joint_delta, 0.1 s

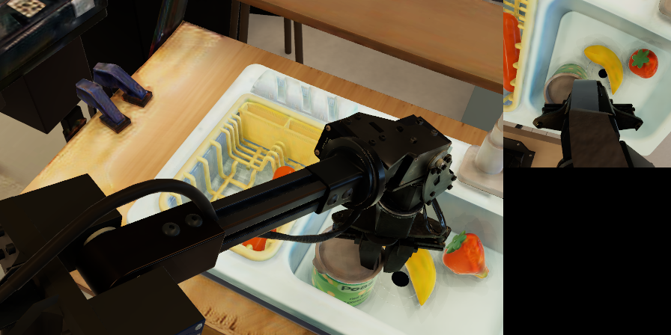R joints -21 15 1 2 70 -44, 339 -129 86, 1 -1 -100, 36 -93 1, 9. Camera 33 -166 597, 52 30 -80, 50 -87 0

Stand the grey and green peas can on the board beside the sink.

R500500500500500500491
